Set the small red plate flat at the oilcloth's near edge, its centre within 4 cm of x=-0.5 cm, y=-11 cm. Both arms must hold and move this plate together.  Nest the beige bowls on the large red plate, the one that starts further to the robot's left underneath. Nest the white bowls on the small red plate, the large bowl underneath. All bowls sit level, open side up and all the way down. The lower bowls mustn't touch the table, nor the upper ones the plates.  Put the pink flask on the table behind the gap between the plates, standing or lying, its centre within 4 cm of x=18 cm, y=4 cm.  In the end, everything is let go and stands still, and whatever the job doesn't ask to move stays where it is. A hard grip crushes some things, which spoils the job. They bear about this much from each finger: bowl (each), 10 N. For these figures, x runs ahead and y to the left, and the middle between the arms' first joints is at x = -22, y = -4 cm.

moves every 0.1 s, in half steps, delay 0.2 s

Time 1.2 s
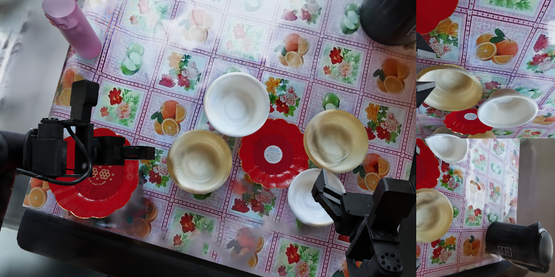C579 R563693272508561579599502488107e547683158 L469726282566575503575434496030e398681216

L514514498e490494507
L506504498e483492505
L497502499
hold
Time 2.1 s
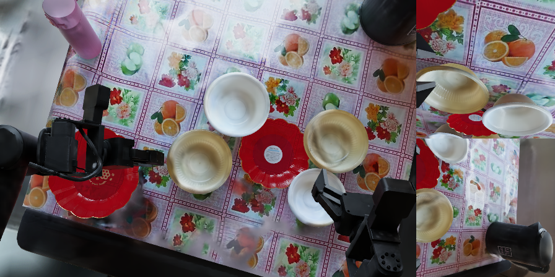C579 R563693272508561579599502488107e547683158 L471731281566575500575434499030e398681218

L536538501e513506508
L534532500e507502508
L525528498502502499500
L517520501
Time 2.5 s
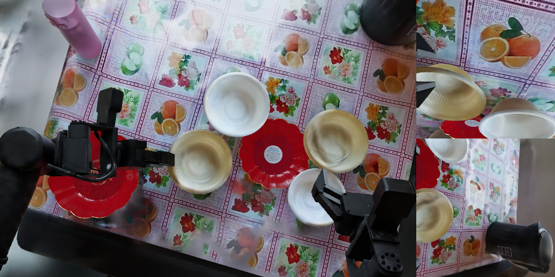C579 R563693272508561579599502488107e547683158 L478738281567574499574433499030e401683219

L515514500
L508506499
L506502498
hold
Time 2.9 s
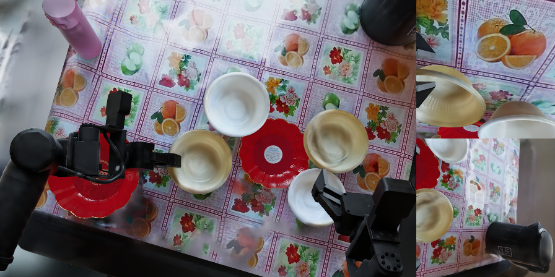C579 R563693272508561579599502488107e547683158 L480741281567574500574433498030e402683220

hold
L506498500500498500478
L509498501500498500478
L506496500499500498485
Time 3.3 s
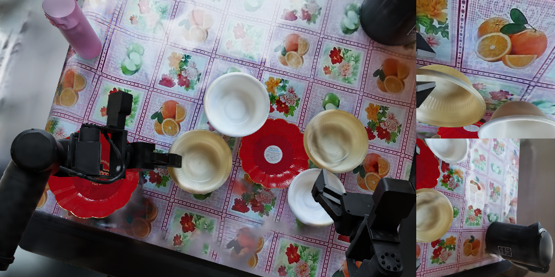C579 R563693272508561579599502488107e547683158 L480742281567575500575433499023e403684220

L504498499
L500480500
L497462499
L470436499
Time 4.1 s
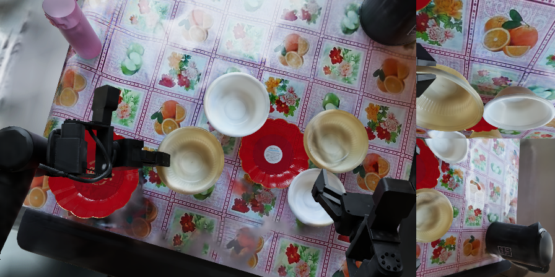C579 R563693272508561579599502488107e547683158 L471726280568573500573432499010e394678217

L357492485499500504500
L356502483
L357506487
L377508491498496501500e459454484
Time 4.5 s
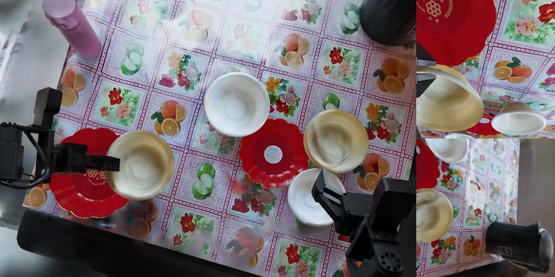C579 R563693272508561579599502488107e547683158 L444724276568574499574432498010e380668213

L400508496e458452488
L429514493
L458518494
L482510497e487482498
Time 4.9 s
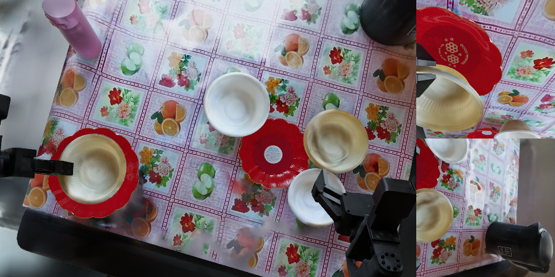C579 R563693272508561579599502488107e547683158 L423726275567574499574433500010e374661210

L493502498e487482498
L499500496
hold
hold
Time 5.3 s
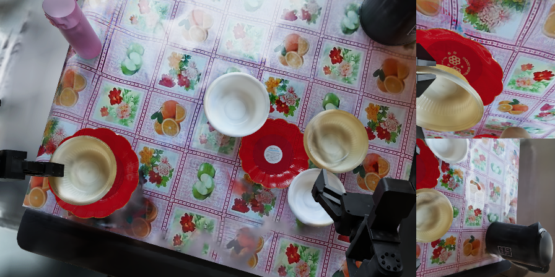C579 R563693272508561579599502488107e547683158 L421728274567574500574433500010e372659210

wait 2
L503514501501500502500
L505530503501500504500
L509544503501500504500e491490511
L511552503499498504500e488486516
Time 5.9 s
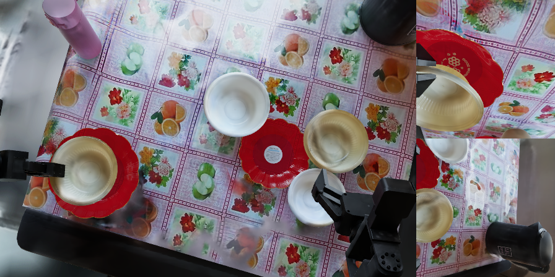C579 R563693272508561579599502488107e547683158 L421730275566575500575434499010e372659210

L502548493497500505500
L499540492
L500526500
L500520500e494490513
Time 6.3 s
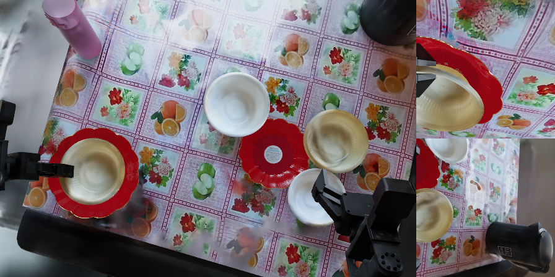C579 R563693272508561579599502488107e547683158 L423739275565576501576435500010e371658212

L500510500e492488509
L496506495
L499502496
hold
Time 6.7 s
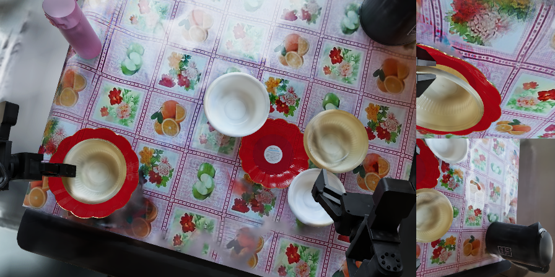C579 R563693272508561579599502488107e547683158 L423741275565576501576435499010e370657214

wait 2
L497500499498500501510
L496500499498500501510
L498498501500500500507
hold
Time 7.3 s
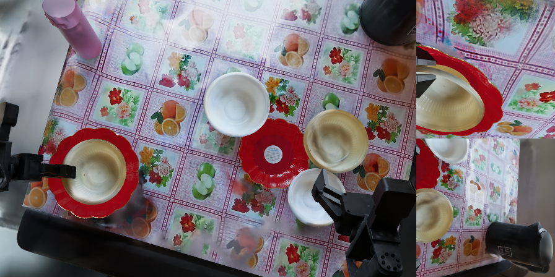C579 R563693272508561579599502488107e547683158 L423741275564576500576436500016e370657214

hold
hold
hold
R506510500496502508460 L488484502
R515520500493506517460 L477468501
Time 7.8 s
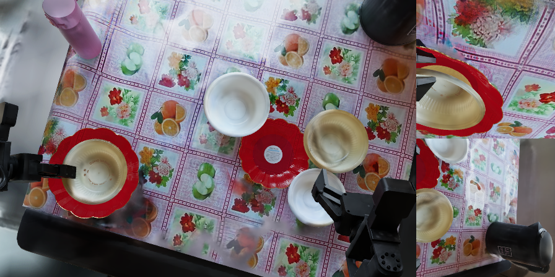C579 R563693272508561579599502488107e547684160 L422741275564576500576436500018e370656213

R534536500488514533460 L452436501
R544548499483518545460e525512551 L437412499
R558556498478524551463 L434410502e462426493
R573568491474528563475e598494536 L444418501e468428493
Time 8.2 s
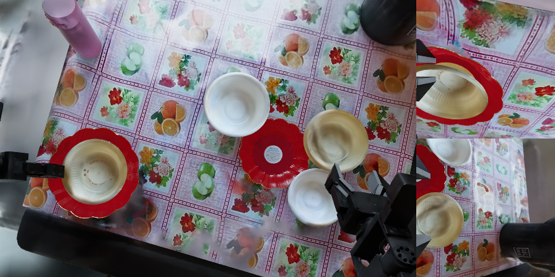C579 R565700272500568574596520482054e547686165 L415729275565576500576435500018e366650212

R585578490468532577489e594494550 L458444499
R594584491467538586500e603486545 L472464498
R596586497465540589500e612476536 L489482497
R592592498465538587500e614468529 L496494501e489466506
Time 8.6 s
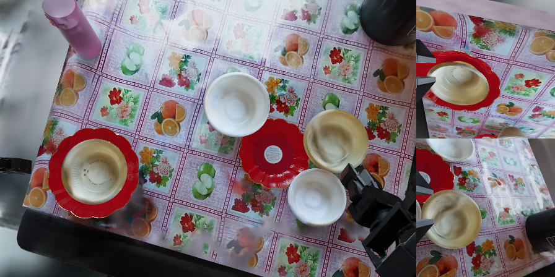C579 R572711272485575564584544468029e558685171 L406717275565576500576435500018e362640211

R570588501471530566500e592468525 L499500498e488462508
R540578506477518541500 L498502494
R506550513488506523500 L501502496
R499532517495504512500e526488510
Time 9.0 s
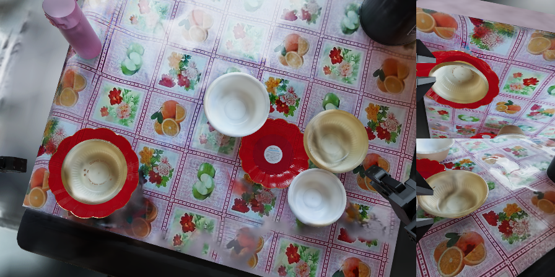C579 R584727272462574555548567444029e574681175 L406716275565576500576435500018e360636212

R497514511e518490496
R499510498 Le495484504
R499506496 Le495484504
hold
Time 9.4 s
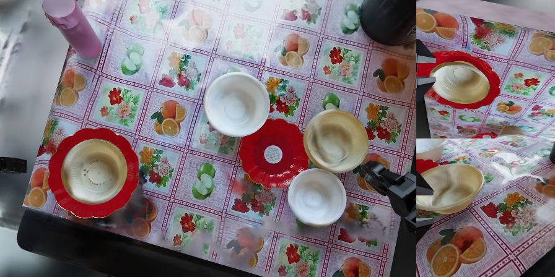C579 R584731274459573555544569442029e577679178 L406716275565576500576435500018e360635212

hold
hold
hold
hold
hold
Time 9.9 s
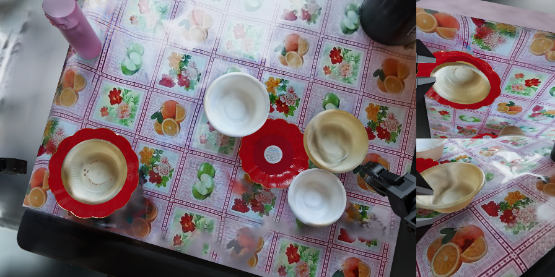C579 R584731274459573555544568442029e577679178 L406716275565576500576435500018e360634212

hold
hold
R492510507
R485520513
R478526522
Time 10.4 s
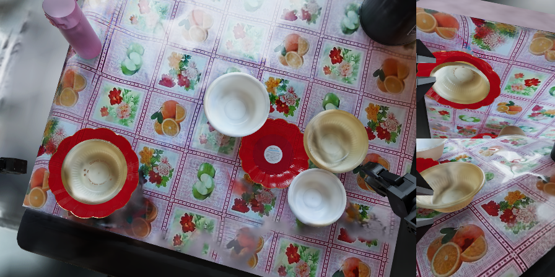C579 R584733274459573554544568441029e577679178 L406716275565576500576435500018e360634212

R475528527e501500510
R479524526e505498509
R485522518
R490514516
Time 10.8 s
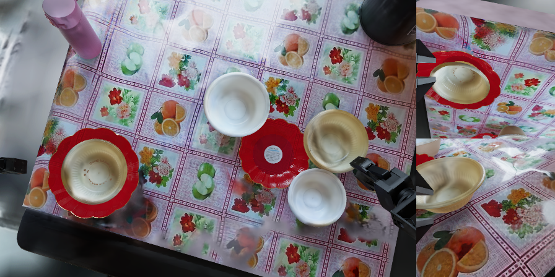C579 R580738278459573554544568442029e576680180 L406716275565576500576435500018e360634212

R492508513
R496502508
R498498507
R499498504
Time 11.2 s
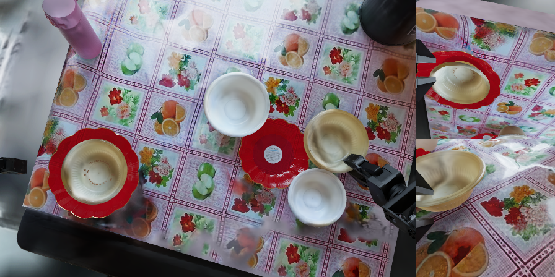C579 R579741280459573554544568441029e576680181 L406716275565576500576435500018e360634212

R499498504
R499498504
R499498504
hold
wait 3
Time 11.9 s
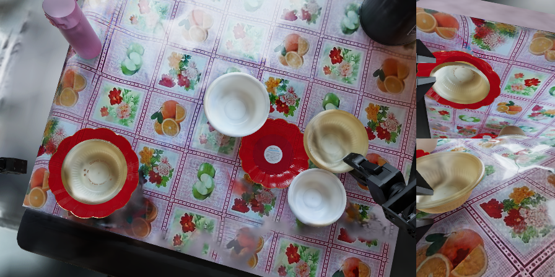C579 R578740280459573555544568442029e576680182 L406716275565576500576435500018e360634212

R499498503499500498479
R499496503499500498479
R499496503500498500486
hold
R504486507
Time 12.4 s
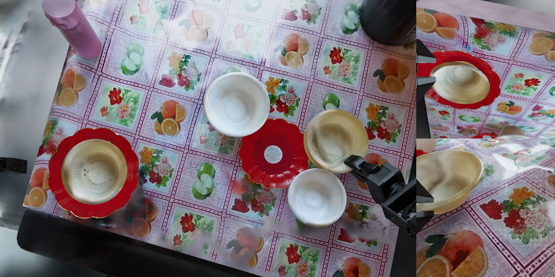C579 R578740281459573554544568441009e576680182 L406716275565576500576435500018e360634212

R507470515
R502446514
R495428506
R455438496502496499500
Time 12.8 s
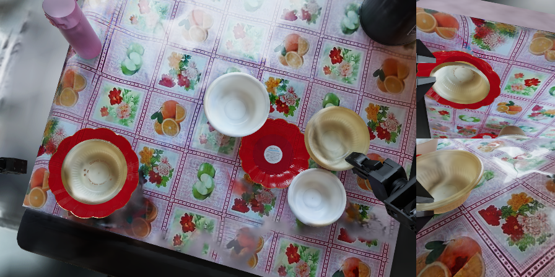C579 R579735283459574553544568441009e575680182 L406716275565576500576435500018e360634212

R419458490502492499500e469514468
R384476485500490500500e455518464
R370486481500488500500
R359494480501486502500
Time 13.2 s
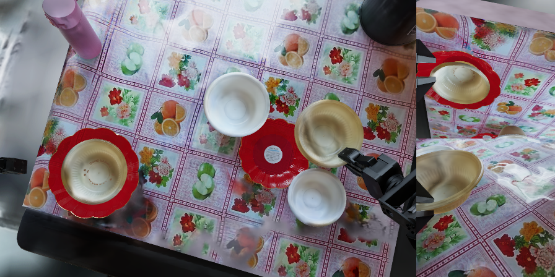C579 R565724282458574553547568443009e570682179 L406716275565576500576435500018e360634212

R364498481500488500500
R362498483500488500500e460508473
R362498481501486502500e473502475
R362500477500484500500
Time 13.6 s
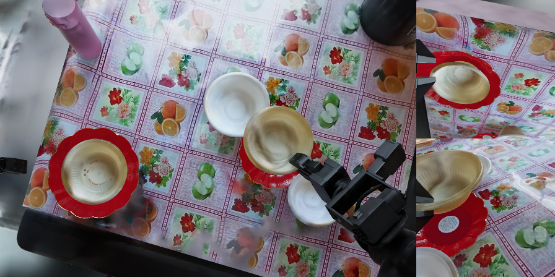C579 R535723278453573549552568448009e557686174 L406716275565576500576435500018e360634212

R361498479498486501500
R360496482499488503500e467504494
R360496484501488502500e478502497
R362498477500486500500
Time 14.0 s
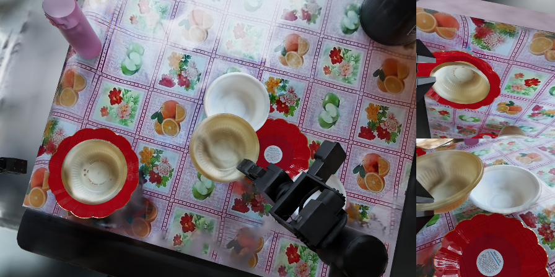C579 R511723276449573545555568451009e550687172 L406716275565576500576435500018e360634212

R359494480501486502500
R360496482501486502500e463504516
R362498481499486503500e469504522
R366502480500486500500
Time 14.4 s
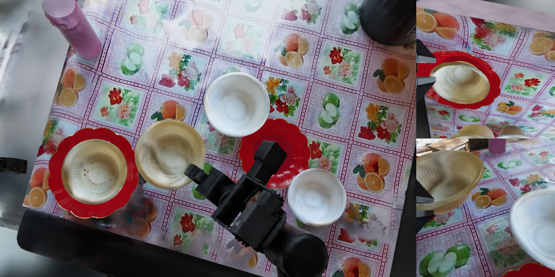C579 R483723273446573541559568456009e541688173 L406716275565576500576435500018e360634212

R366500482500488500500
R386504484498490501500e470502533
R406508488499490503500e498504540
R443518491501492497500
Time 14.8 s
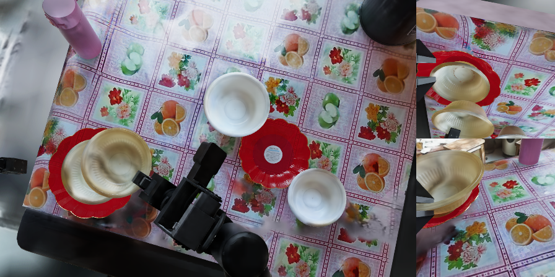C579 R458723269442573536562568460009e534688177 L406716275565576500576435500018e360634212

R464520493
R484510497e512502517
R496504499e515502514
R503504501
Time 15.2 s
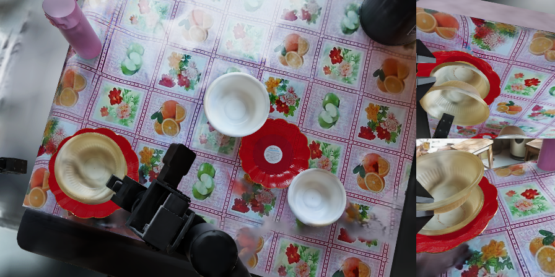C579 R449726268441573535563568462009e534688182 L406716275565576500576435500018e360634212

hold
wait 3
R503510497501498504500
R503518495504498507500
R506528494504500507500
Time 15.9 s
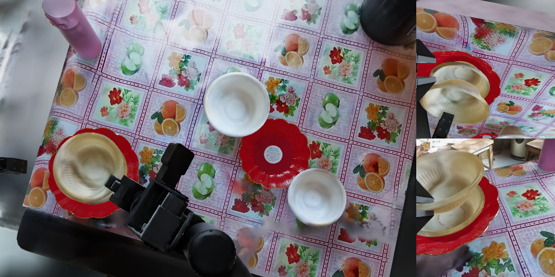C579 R449726268440572535563569464009e536688183 L406716275565576500576435500018e360634212

R506532494505500509500e547502508
R506530494502500506500e550500518
R506526498503500501500
R498512501
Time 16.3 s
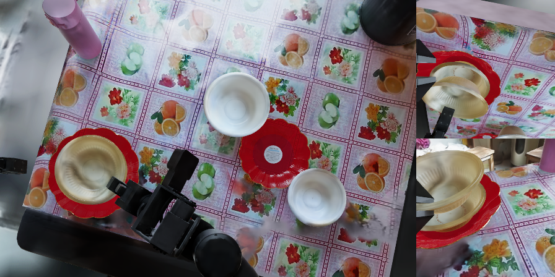C579 R450732267437568537559573466009e541689183 L406716275565576500576435500018e360634212

R501512497
R499506498e518500515
Re516500516
hold
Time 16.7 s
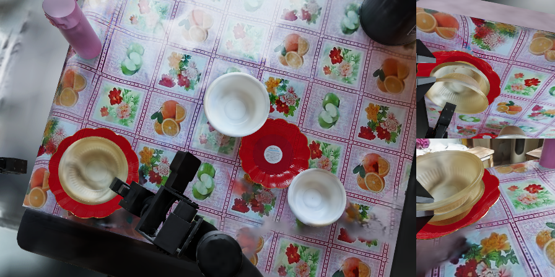C579 R450734267436567538557574466009e544689185 L406716275565576500576435500018e360634212

hold
R506498498500498500509
R509496495500500500509
R508496498500500500507
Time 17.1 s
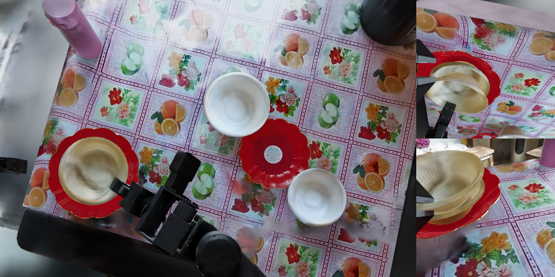C579 R450734267436567537558574467013e546688186 L406716275565576500576435500018e360634212

Re511500507
Re509500508
hold
hold
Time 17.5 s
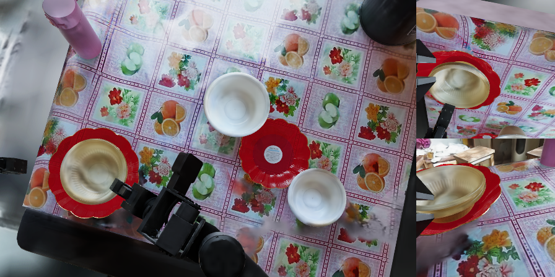C579 R451734267436567537558574466017e547688186 L406716275565576500576435500018e360634212

hold
R511486494 L517502501
R522476491 L533504504
R558466492499498496500 L571508507500504500500
R588464493498494494500 L599512513
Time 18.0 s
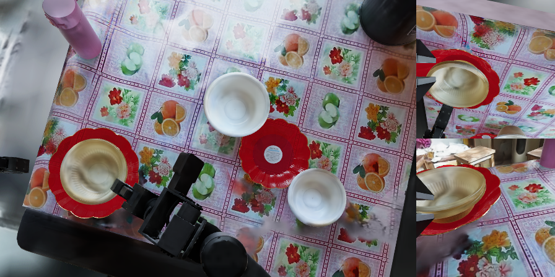C579 R453731266436567537558574467017e552688186 L409716276565576501576435500018e360634214

R616472509499492492500e593478508 L621516512499506498500
R626480519499488490500 L627520510499506498500
R633490529500488485500 L630518507497508499500
R632494533500488485500 L619514504497508497500
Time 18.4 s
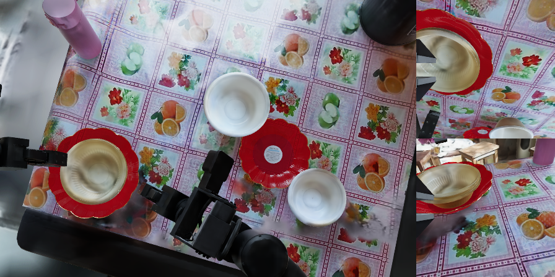C579 R473726265436571530564570469017e565684186 L432719280565576501576435498018e361630227

R579498525499492492500 L573514498498506501500
R584500526499494492500e536478516 L569524493498506507500
R603502520497488490500e548470518 L606526498497504503500
R637504536500490485500 L634522499496510499500
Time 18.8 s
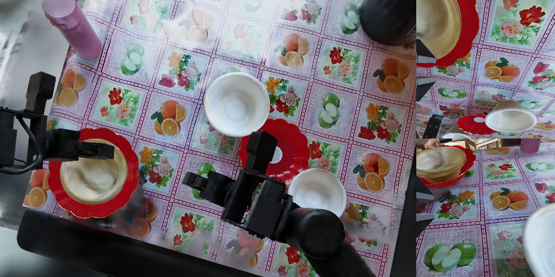C579 R492725268438575524570566474017e580677191 L451721284566575500575434497018e370617254

R636500537498488486500 L632524500496508499500
R632500533498488486500 L631522509499506498500
R634500537498488486500 L630520511
R632500533498488486500 L626524512500504500500
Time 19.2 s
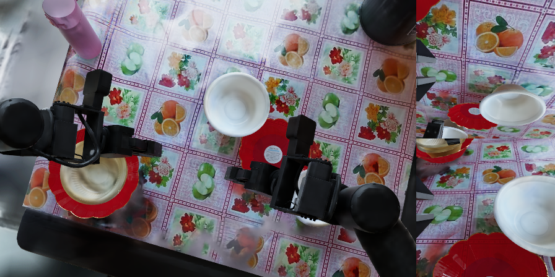C579 R518725273444581517578559480017e590669197 L478725285566575496575434495018e389617276

R633500535498488486500 L624528513500506500500
R628504533496488487500 L604532509
R625506531496490487500 L585532509
R601514529499492490500 L552528504
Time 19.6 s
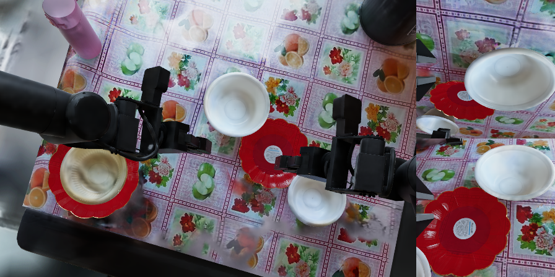C579 R544726279450586509585551487017e596661206 L503730288566575494574433493018e408624285

R577522526498492492500 L532522502
R537526518499494496500 L511514503
R511524513 L505506503
R497516503e503488510 L499502504
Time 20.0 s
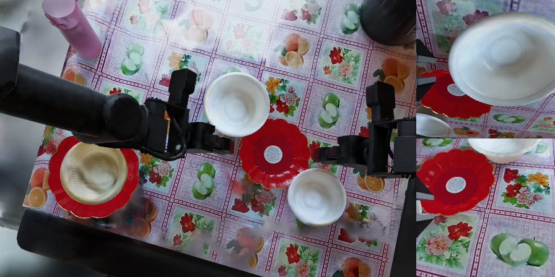C579 R560730283455589505589545492017e597656213 L510734287566575493574434493018e416629287

R498506501e508486506 Le493508498
R506500500
L497500505
hold
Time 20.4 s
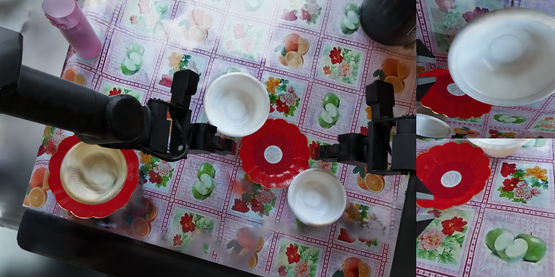C579 R560733283455589505589545492017e597654215 L511735288566575494574433493018e416629287

hold
hold
hold
hold
hold
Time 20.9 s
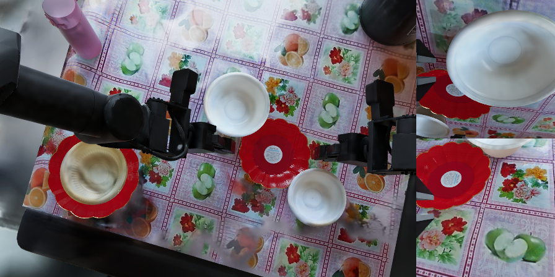C579 R560733284455589505589546492017e596655215 L510735288566575494574434493018e417630287

hold
R494514502 L511512501
R488526502 L521522500499500498500
R480538502497500499500 L532530496
R477544501 L535536497
R479540498e490504514 L530530497
R484532497e495498510 L525524494
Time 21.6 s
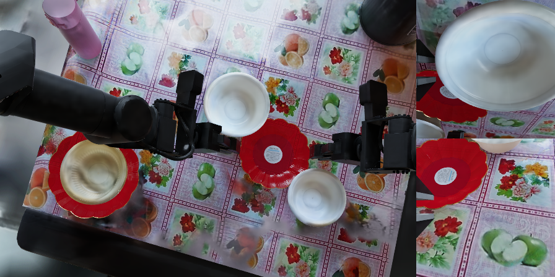C579 R557739285455589505589545492017e595656217 L515740289567574494574433493018e421634287

R493522498 L520518496e511524494
R496516499 L515512495e506522494
R496510499 L508506498
R497506499 L504502499
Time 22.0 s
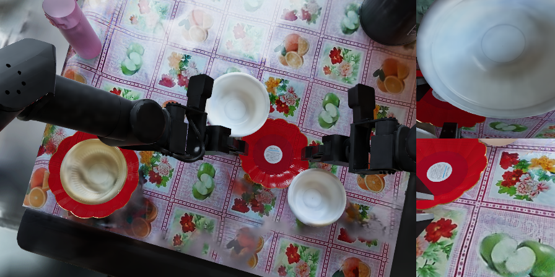C579 R555743285455589504589545492017e593657218 L519744288567574494574433493018e425638286

L504500499
L503500497
L503500497
L503498497
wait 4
R502500499500500500483 L503500497499502498482
R502500499500500500483 L503498495500500500482
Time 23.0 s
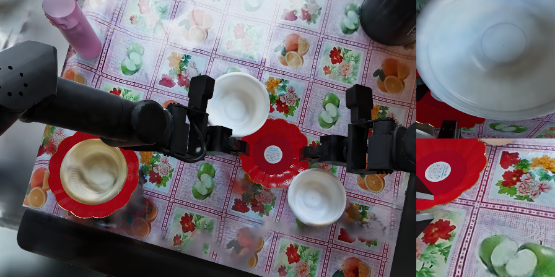C579 R554744285455589504589545492017e593657218 L519744288567574494574433493018e425639286

R502500499500500500491 L501500497502500499490
R504502499500500500495 L499502496
R504500499500500500495
R504500499500500500495 L497502497
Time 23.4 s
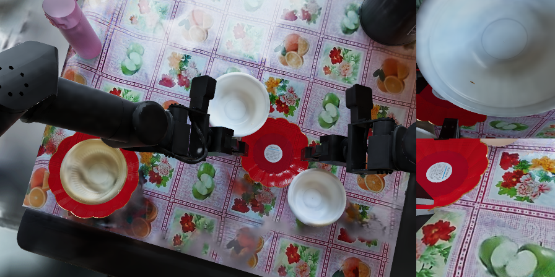C579 R554744285455589504589546492005e593657218 L520744288567574494574433492002e425639286

R504500499 L497502497
L497502497
L497502497
L497502499
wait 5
R490498488 L486498488
R478494478 L473496475
R466478467 L462478466
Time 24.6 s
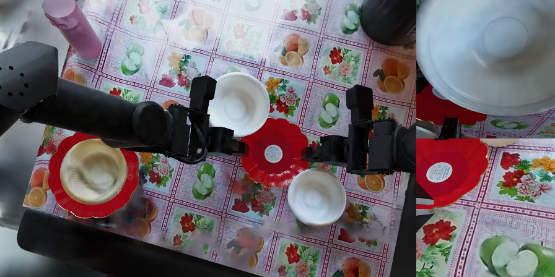C579 R553743283455589504589546492006e594657216 L518744286568573494573432492002e422638286

R463462463 L459462463
R476434476 L471434476
R488414489 L486414488
R501402502 L496402501
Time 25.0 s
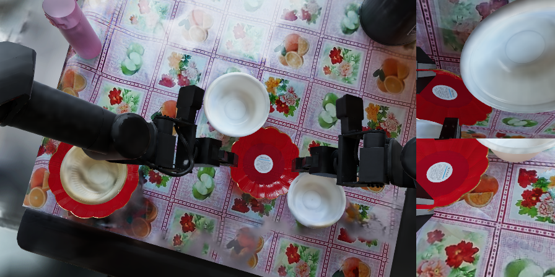C579 R546736276454589503589546492006e597657211 L512736280567574493573432492002e415634286

R504400507 L499400504
R503400510 L498400507
R501402508 L495400506e451458486
R485406505501502497495 L480406504e440460477
